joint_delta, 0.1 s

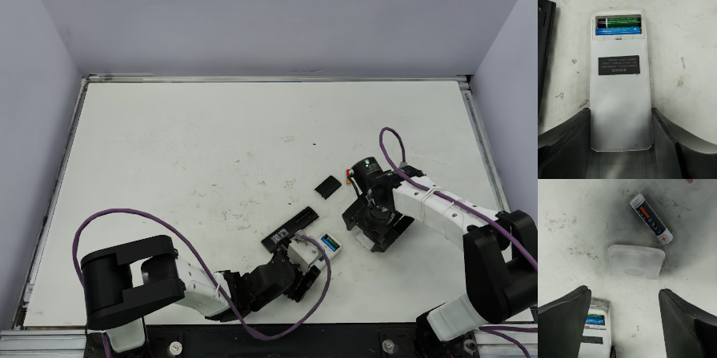R joints 23 89 53 -48 10 69, 239 -197 36, 17 -12 -98, -72 -69 -4, 62. L joints -73 100 30 40 -21 -12, 170 -53 19, 58 -67 -47, -75 -66 0, 54. Camera -153 26 947, 51 0 -86, -1 -100 0

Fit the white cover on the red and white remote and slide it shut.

R496499483522525529501 L500508491459508502467
